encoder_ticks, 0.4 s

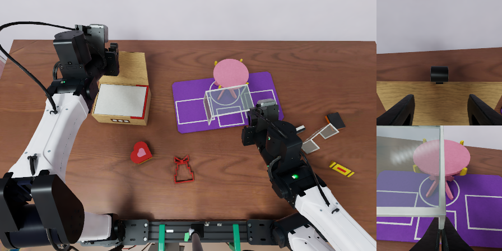R joints 21 60 28 6 9 5, 329 -153 190, 88 17 -45, 18 -98 -1, 3. L joints 3 95 74 -10 8 5, 500 266 251, 85 -7 -52, -8 -100 -1, 45. Camera 67 36 793, 35 -1 -94, 0 -100 1
2292,2735,2361,2115,2146,2109,3,2087,3132,2885,1939,2136,2099,45

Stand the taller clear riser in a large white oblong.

2455,2834,2396,2119,2328,2214,0,2087,3131,2885,1939,2136,2099,46
